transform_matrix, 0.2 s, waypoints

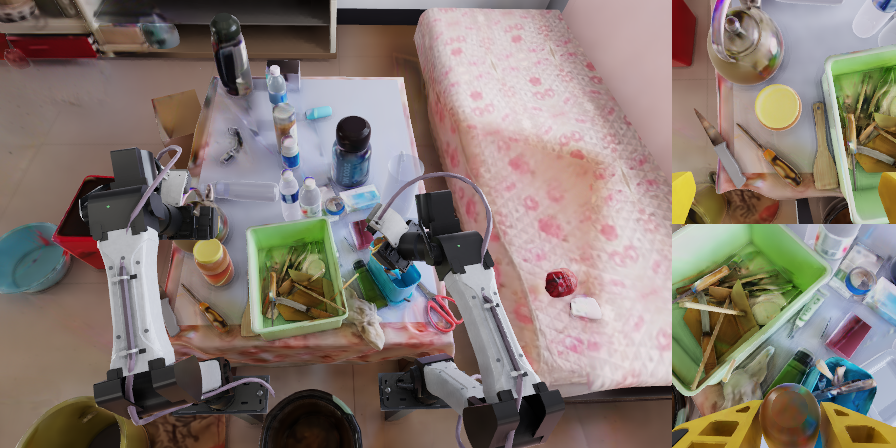R 256 -128 301, 45 47 -76, 80 -58 12, 26. L 275 281 363, 47 1 -88, 0 -100 -2, 94. Camera -134 -1 998, 54 -3 -84, -2 -100 2
right matrix: 0.387 0.803 0.454 0.256 0.665 -0.584 0.466 -0.128 0.639 0.122 -0.759 0.301; gripper: 0.026
left matrix: 0.882 -0.004 0.471 0.275 -0.011 -1.000 0.012 0.281 0.471 -0.016 -0.882 0.363; gripper: 0.094

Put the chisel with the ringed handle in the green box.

right matrix: 0.660 0.603 0.448 0.261 0.520 -0.797 0.306 -0.085 0.542 0.031 -0.840 0.335; gripper: 0.000
left matrix: 0.882 -0.004 0.472 0.275 -0.011 -1.000 0.012 0.281 0.472 -0.016 -0.881 0.363
